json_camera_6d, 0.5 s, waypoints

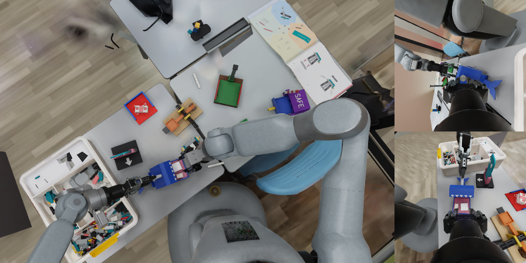R -63 137 1092, -46 33 82, -40 -91 13, 42. L -168 179 1022, 78 -22 59, -40 55 74, 25. Camera 1165, 0 -15 -99
{"right": {"position": [-0.063, 0.137, 1.092], "rotation": [-0.789, 0.270, -0.552, -0.403, -0.905, 0.133], "gripper": 0.042}, "left": {"position": [-0.168, 0.179, 1.022], "rotation": [0.484, 0.808, -0.337, -0.400, 0.547, 0.736], "gripper": 0.025}}

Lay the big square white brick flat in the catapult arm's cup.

{"right": {"position": [-0.082, 0.148, 1.128], "rotation": [-0.781, 0.302, -0.547, -0.436, -0.890, 0.132], "gripper": 0.043}, "left": {"position": [-0.168, 0.179, 1.022], "rotation": [0.485, 0.808, -0.336, -0.400, 0.546, 0.736], "gripper": 0.015}}
